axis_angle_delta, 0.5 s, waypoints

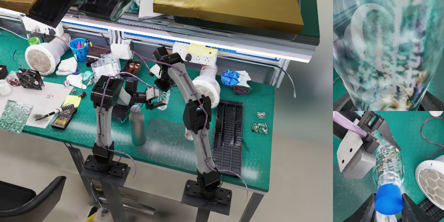R 360 52 254, 31 15 -94, 84 -50 21, 27. L 404 79 125, 41 -88 -23, -88 -32 -35, 55. Camera -610 -218 1260, 63 17 -76, 27 -96 0

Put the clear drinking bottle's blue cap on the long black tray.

right position: -0.2 -0.1 0.5; rotation: -0.32 -0.16 0.93 73.1; gripper: 0.0
left position: 0.0 0.0 0.0; rotation: 0.34 0.75 0.56 0.1; gripper: 1.5
